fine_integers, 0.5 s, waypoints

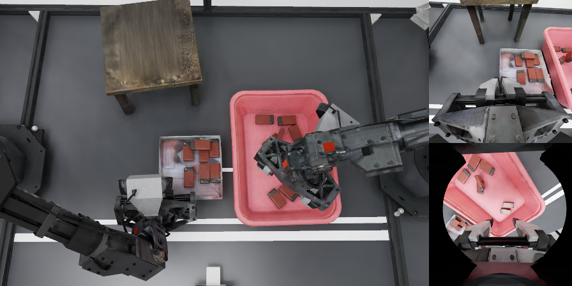R -41 -146 100, -2 2 -100, -64 -77 0, 56. L -31 110 54, 75 4 -66, 5 -100 0, 2. Camera -172 0 795, 29 -1 -96, 0 -100 1
-4128,-14645,10023,-29442,10614,388,5561,-3134,10985,5405,-28468,-766,-12854,189

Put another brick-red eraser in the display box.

-4574,-17017,8359,-29110,11827,53,5580,-3134,10985,5405,-28453,-771,-12866,0
